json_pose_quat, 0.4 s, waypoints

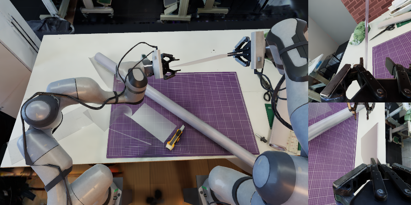R 566 -342 429, 47 52 -71, 81 8 59, 4. L 620 -118 290, 30 -92 -26, -82 -11 -56, 53. Camera 8 32 1056, 45 -1 -89, -3 -100 0
{"right": {"position": [0.566, -0.342, 0.429], "rotation": [0.030, 0.564, 0.734, 0.377], "gripper": 0.004}, "left": {"position": [0.620, -0.118, 0.290], "rotation": [0.190, 0.471, -0.639, 0.578], "gripper": 0.053}}

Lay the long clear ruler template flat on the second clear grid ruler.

{"right": {"position": [0.560, -0.345, 0.438], "rotation": [0.021, 0.558, 0.739, 0.377], "gripper": 0.000}, "left": {"position": [0.618, -0.118, 0.290], "rotation": [0.194, 0.470, -0.638, 0.578]}}
